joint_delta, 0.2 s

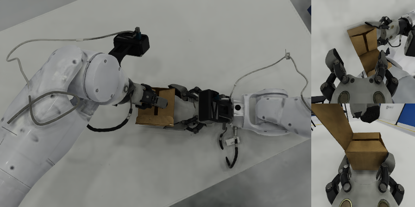R joints -59 -45 15 -75 -57 -16 -38, 395 -80 50, 49 87 -9, 87 -49 1, 92. L joints 13 -74 -4 -72 -4 8 -68, 427 -27 119, -10 -39 -92, -64 -68 36, 102. Camera 222 36 908, 22 -11 -97, -44 -90 0

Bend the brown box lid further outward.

R451518510436524579524493 L500500500500500500500501
